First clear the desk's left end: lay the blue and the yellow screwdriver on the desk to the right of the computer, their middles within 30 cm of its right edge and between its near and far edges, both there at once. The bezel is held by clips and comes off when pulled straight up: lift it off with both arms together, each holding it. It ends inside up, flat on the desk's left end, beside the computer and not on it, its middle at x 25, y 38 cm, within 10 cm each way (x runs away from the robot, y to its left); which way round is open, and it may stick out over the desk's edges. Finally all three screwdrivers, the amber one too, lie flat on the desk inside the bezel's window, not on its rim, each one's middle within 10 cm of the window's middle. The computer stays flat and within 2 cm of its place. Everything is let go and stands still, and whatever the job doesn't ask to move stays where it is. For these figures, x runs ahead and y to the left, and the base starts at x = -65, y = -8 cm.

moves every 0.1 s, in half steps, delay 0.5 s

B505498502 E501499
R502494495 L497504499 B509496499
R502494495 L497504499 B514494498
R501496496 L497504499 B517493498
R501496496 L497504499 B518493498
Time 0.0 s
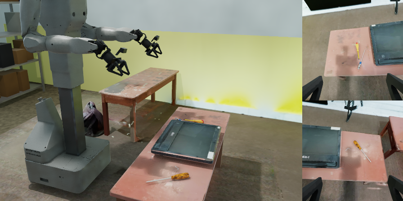C520 R469595613570563466468485406089e329560671 L517595754575564482466514407089e373560795 E500562

R501496496 B519492497
R501498497 B519492497
B519492497
B519492497
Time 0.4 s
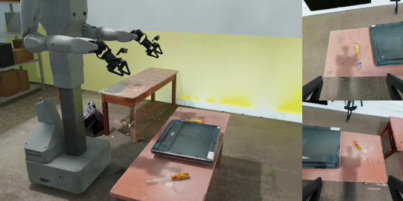C520 R470595612570563466468485406089e331560669 L519595753575564482466514407089e375560793 E500562

B519492497
B519492497
B519492497
B519492498
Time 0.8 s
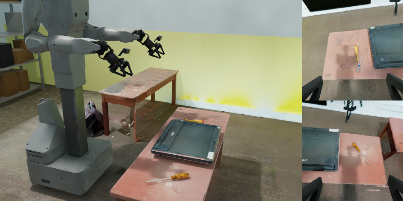C520 R474595608570563466468485407089e334560666 L523595749575564482465514407089e378560790 E500562

B519492497
B519492497
B519492497
B519492497
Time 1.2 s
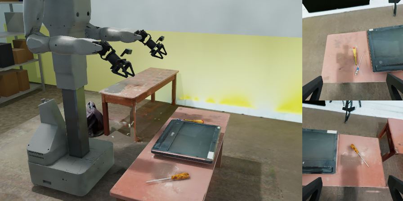C520 R477595604570563465467485407089e338560663 L527595744575564481465514407089e383560786 E500562

B519492497
B519492497
B519493497
B519493497
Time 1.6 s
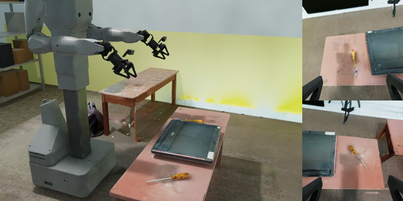C520 R480595600569563465466485407089e341560660 L531595740574564481464514408089e387560783 E500562

B519493497
B519492497
B519492498
B519492498
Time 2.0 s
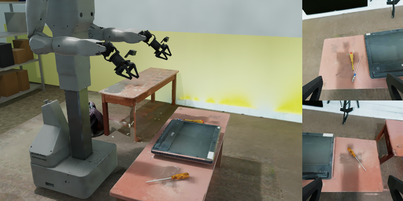C520 R483595596569563465466485407089e345560656 L535595735574564481464514408089e391560779 E500562

B519492497
B519492497
B519492497
B519492497
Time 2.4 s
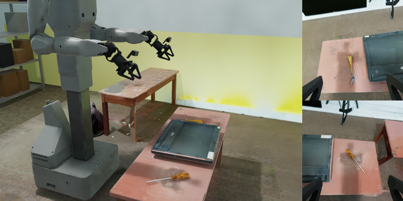C520 R486595592569563464465485407089e348560653 L539595731574564480463514408089e395560776 E500562

B519492497
B519492497
B519492497
B519492497
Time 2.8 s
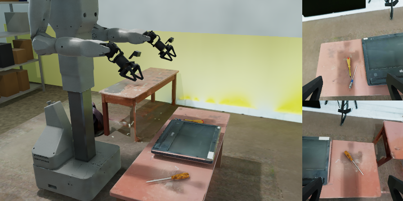C520 R489595588569563464465485408089e352560650 L543595727574564480463514408089e399560772 E500562

B519492497
B519492497
B519492497
B519492497
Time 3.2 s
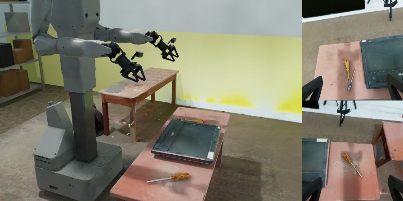C520 R492595583569563463464485408089e355560646 L547595722574564479462514409089e403560769 E500562

B519492497
B519492498
B519493498
B519493497
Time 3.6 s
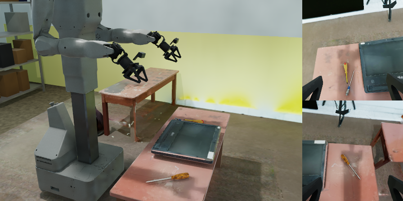C520 R495595579568563463464485408089e358560643 L550595717574564479461514409089e408560765 E500562

B519493497
B519492497
B519492497
B519492497
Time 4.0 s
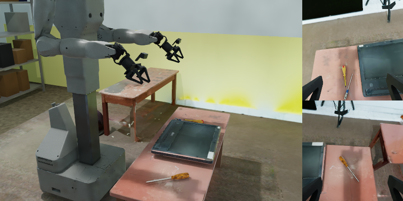C520 R498595575568563462463485408089e362560640 L554595713574564478461514409089e412560761 E500562

B519492497
B519492497
B519492497
B519492497
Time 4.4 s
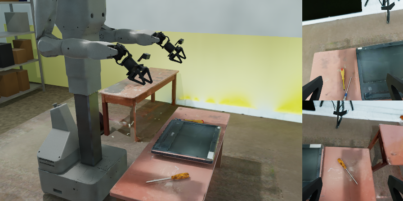C520 R501595571568563462463485408089e365560636 L558595709574564478460514409089e416560758 E500562

B519492497
B519492497
B519492497
B519492497
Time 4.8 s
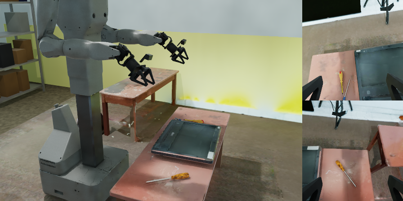C520 R504595567568563462462485409089e368560633 L562595704573564477460514410089e420560754 E500562

B519492497
B519492497
B519493498
B519493497
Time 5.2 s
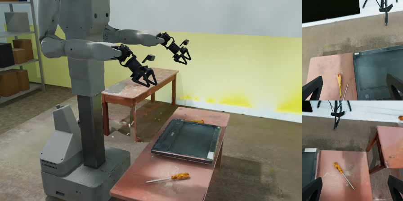C520 R506595562567563461461485409089e371560630 L565595699573564477459514410089e424560750 E500562

B519493497
B519492497
B519492497
B519492497
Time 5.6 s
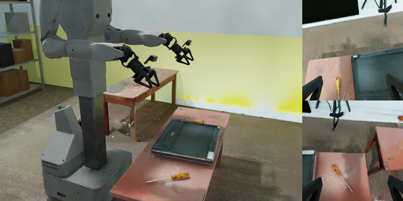C520 R509595558567563461461485409089e375560626 L569595695573564477459514410089e428560746 E500562

B519492497
B519492497
B519492498
B519492497
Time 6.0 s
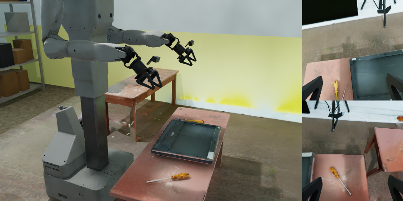C520 R512595554567563460460485409089e378560623 L572595690573564476458514410089e432560743 E500562

B519492497
B519492497
B519492497
B519493497
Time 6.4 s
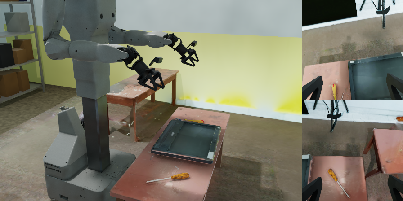C520 R515595550567563460460485410089e381560619 L576595685573564476458514411089e435560739 E500562

B519493497
B519493497
B519492497
B519492498
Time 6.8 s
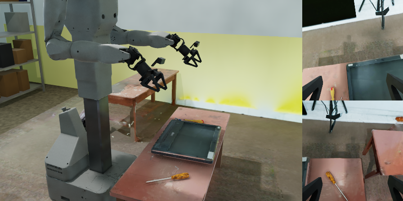C520 R518595545566563460459485410089e384560616 L580595681573564475457514411089e439560735 E500562

B519492497
B519492497
B519492497
B519492497
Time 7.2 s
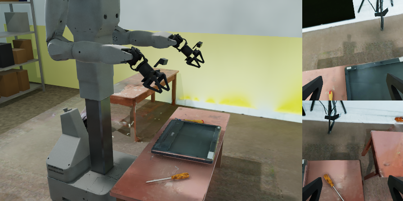C520 R520595541566563459459485410089e387560612 L583595676573564475456514411089e443560731 E500562

B519492497
B519492497
B519493497
B519493497
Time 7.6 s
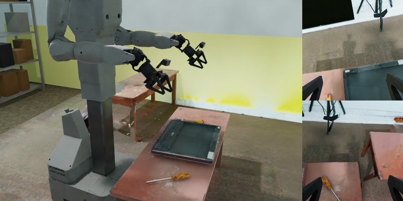C520 R523595537566563459458485410089e390560609 L587595671572564474456514411089e447560727 E500562

B519493498
B519492498
B519492497
B519492497
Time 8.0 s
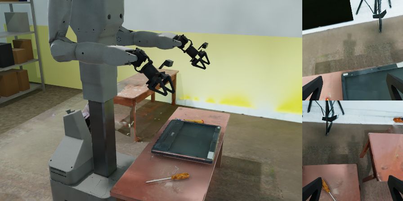C520 R526595532566563458458485411089e394560605 L590595666572564474455514412089e451560723 E500562

B519492497
B519492497
B519492497
B519492497
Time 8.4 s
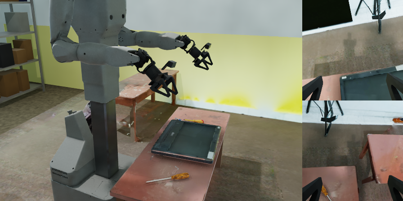C520 R528595528566563458457485411089e397560602 L594595662572564473455514412089e455560720 E500562

B519492497
B519493497
B519493497
B519493497
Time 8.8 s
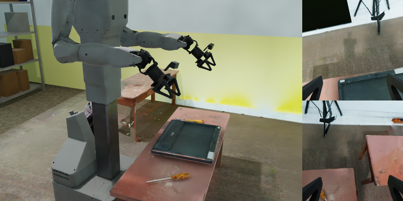C520 R531595523565563458457485411089e400560598 L597595657572564473454514412089e458560716 E500562

B519492497
B519492497
B515494498
B510496499
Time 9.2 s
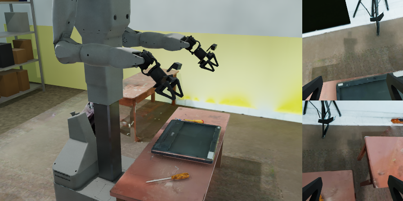C520 R534595519565563457456485411089e403560594 L600595652572564473454514412089e462560712 E500562

B506498500
hold
hold
hold
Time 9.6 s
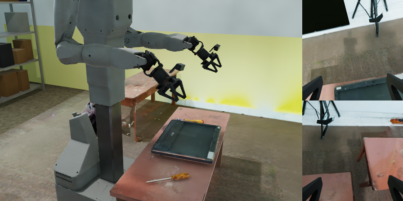C520 R536595515565563457455485412089e405560591 L604595647572564472453514413089e465560708 E500562

R500514500e500514500 L500514500e500514500
R500528500e500528500 L500528500e500528500
R500540500e500540500 L500540500e500540500
R500544500e500544500 L500544500e500544500
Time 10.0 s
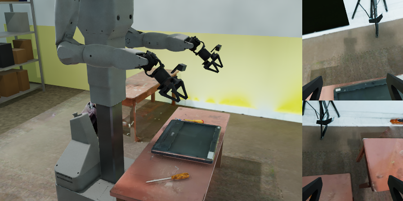C520 R537595514565563457455485412089e407561590 L605595647572564472453514413089e467561707 E500562

R500546500e500546500 L500546500e500546500
R500546500e500546500 L500546500e500546500
R500546500e500546500 L500546500e500546500
R500544500e500546500 L500546500e500546500
R500546500e500546500 L500546500e500546500
R500546500e500546500 L500546500e500546500
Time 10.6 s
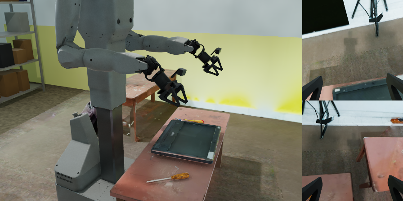C520 R537601514565563457455485412089e407566590 L605601647572564472453514413089e467566707 E500562

R500546500e500546500 L500546500e500546500
R500546500e500546500 L500546500e500546500
R500546500e500546500 L500546500e500546500
R500546500e500546500 L500546500e500546500
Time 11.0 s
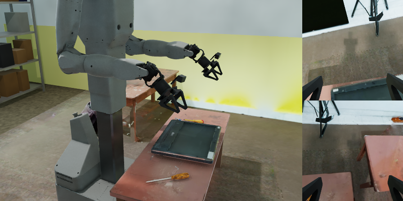C520 R537608514565563457455485412089e407573590 L605608647572564472453514413089e467573707 E500562

R500546500e500546500 L500546500e500546500
R501546502e500546500 L500546500e500546500
R501546502e500546500 L500546500e500546500
R500546500e500546500 L500546500e500546500
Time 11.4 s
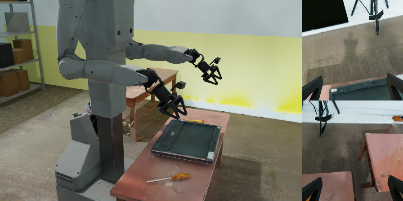C520 R537615514565563457455485412089e407580590 L605615647572564472453514413089e467580707 E500562

R500546500e500546500 L500546500e500546500
R500546500e500546500 L498546501e500546500
R500546500e500546500 L500546500e500546500
R500546500e500546500 L500546500e500546500
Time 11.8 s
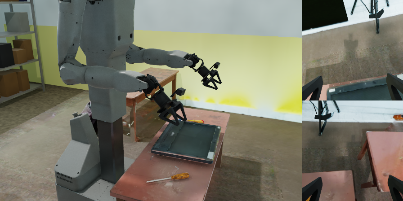C520 R537622514565563457455485412089e407587590 L605622647572564472453514413089e467587707 E500562

R500546500e500546500 L500546500e500546500
R500546500e500546500 L500546500e500546500
R500546500e500546500 L500546500e500546500
R500546500e500546500 L500546500e500546500
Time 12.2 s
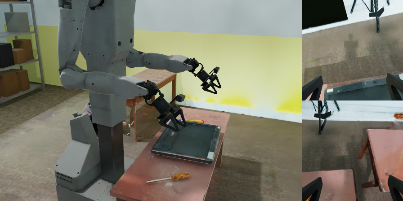C520 R537629514565563457455485412089e407594590 L605629647572564472453514413089e467594707 E500562

R499546498e500546500 L500544500e500546500
R500546500e500546500 L500546500e500544500
R500546500e500544500 L500546500e500546500
R500546500e500546500 L500546500e500546500
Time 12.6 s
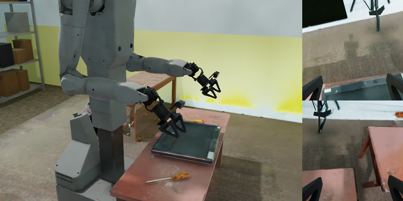C520 R537636514565563457455485412089e407601590 L605636647572564472453514413089e467601707 E500562

R500546500e500546500 L500546500e500546500
R500546500e500546500 L500546500e500546500
R500546500e500546500 L500546500e500546500
R500546500e500546500 L500546500e500546500
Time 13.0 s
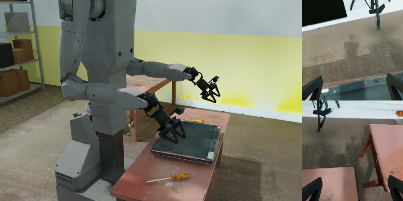C520 R537643514565563457455485412089e407608590 L605643647572564472453514413089e467608707 E500562

R500546500e500546500 L500546500e500546500
R500546500e500546500 L500546500e500546500
R500546500e500546500 L500546500e500546500
R500546500e500546500 L500546500e500546500
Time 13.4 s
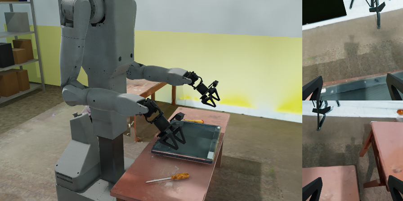C520 R537650514565563457455485412089e407615590 L605650647572564472453514413089e467615707 E500562

R500546500e500546500 L500546500e500546500
R500546500e500546500 L500546500e500546500
R500544500e500546500 L500544500e500546500
R501546502e500546500 L500546500e500546500
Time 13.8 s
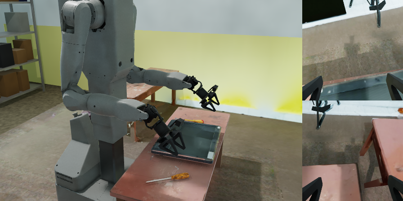C520 R537657514565563457455485412089e407622590 L605657647572564472453514413089e467622707 E500562

R500546500e500546500 L500546500e500546500
R500546500e500546500 L500546500e500546500
R500546500e500544500 L500546500e500544500
R500546500e500544500 L500546500e500546500
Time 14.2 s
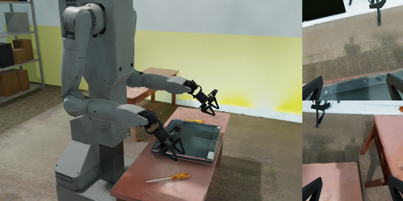C520 R537664514565563457455485412089e407629590 L605664647572564472453514413089e467629707 E500562

R500534500e500534500 L500532500e500534500
R500522500e500522500 L500522500e500522500
R500512500e500514500 L500512500e500514500
R500508500e500512500 L500508500e500512500
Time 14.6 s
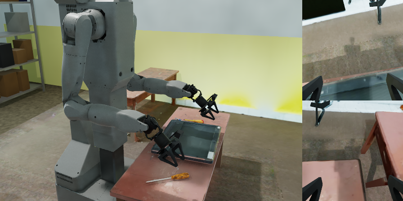C520 R537671514565563457455485412089e407636590 L605671647572564472453514413089e467636707 E500562

R500508500e500514500 L500508500e500514500
R500510500e499514498 L500510500e501516502
R500512500e499514498 L502512499e501514502
R500510500e500510500 L501510502e500510500
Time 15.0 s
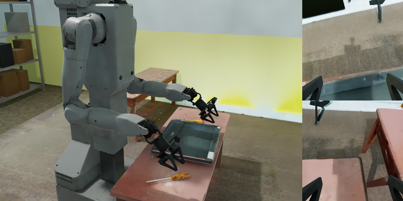C520 R537675514565563457455485412089e407640590 L605675647572564472453514413089e467640707 E500562

R500508500e500510500 L501508502e500510500
R500508500e500512500 L500508500e500512500
R499508498e500514500 L500508500e500514500
R499510498e500514500 L500510500e500514500
